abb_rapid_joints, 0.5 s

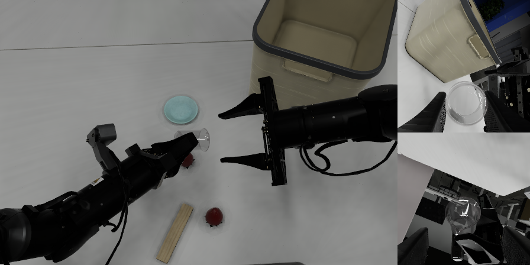R joints 12 96 -50 81 60 30, 293 -54 204, 11 90 -42, -93 -5 -36, 64. L joints -37 96 -25 13 -59 -65, 292 19 194, 64 -75 -15, -31 -43 85, 35. Camera 12 6 689, 52 -2 -86, -4 -100 0
T_ROB_R: MoveAbsJ [12.1,96.5,-49.6,81.3,60.0,30.1], vmax, fine, tool0;
T_ROB_R: g_MoveTo 64.1;
T_ROB_L: MoveAbsJ [-36.7,96.2,-24.8,12.8,-59.0,-64.9], vmax, fine, tool0;
T_ROB_L: g_MoveTo 35.1;

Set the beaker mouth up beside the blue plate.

T_ROB_R: MoveAbsJ [19.7,101.5,-52.1,87.6,54.2,27.9], vmax, fine, tool0;
T_ROB_R: g_MoveTo 64.9;
T_ROB_L: g_MoveTo 29.6;
